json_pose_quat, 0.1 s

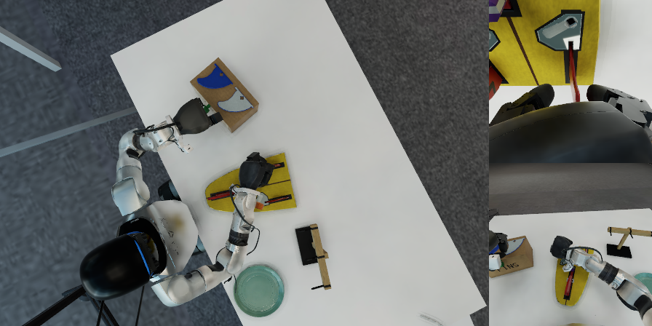R 374 58 75, 56 -10 -82, 19 98 1, 35, tips -24 60 122, -25 110 123, -53 48 55. L 266 255 196, 29 -7 -96, 94 -19 29, 0, tips 20 79 117, 25 96 115, 58 47 55. Camera 298 64 1049, 2 4 -100, 92 -40 0
{"right": {"position": [0.374, 0.058, 0.075], "rotation": [0.299, 0.094, 0.949, -0.024], "gripper": 0.035, "thumb": [-0.024, 0.060, 0.122], "index": [-0.025, 0.110, 0.123], "middle": [-0.053, 0.048, 0.055]}, "left": {"position": [0.266, 0.255, 0.196], "rotation": [0.118, 0.766, 0.626, 0.091], "gripper": 0.000, "thumb": [0.020, 0.079, 0.117], "index": [0.025, 0.096, 0.115], "middle": [0.058, 0.047, 0.055]}}

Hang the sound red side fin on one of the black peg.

{"right": {"position": [0.379, 0.056, 0.068], "rotation": [0.299, 0.095, 0.949, -0.027], "gripper": 0.032, "index": [-0.025, 0.111, 0.123]}, "left": {"position": [0.266, 0.255, 0.195], "rotation": [0.118, 0.765, 0.626, 0.092]}}
